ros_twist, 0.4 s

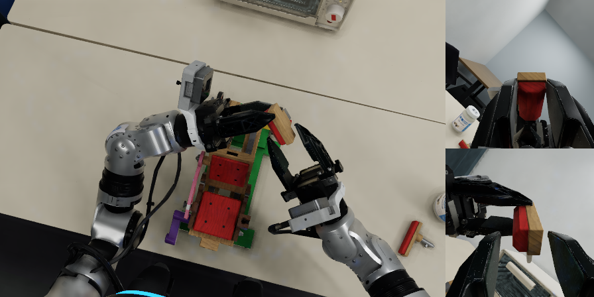R 317 -86 269, 59 68 43, 42 -72 55, 39. L 338 -56 288, 25 -87 42, -69 14 71, 24. Camera 143 -40 808, 25 6 -97, 23 -97 0

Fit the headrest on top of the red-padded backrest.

right_twist: {linear: {x: -0.001, y: 0.004, z: 0.002}, angular: {x: 0.00, y: 0.00, z: 0.00}}
right_gripper: {position: 0.038}
left_twist: {linear: {x: 0.000, y: 0.000, z: 0.000}, angular: {x: 0.00, y: 0.00, z: 0.00}}
left_gripper: {position: 0.000}
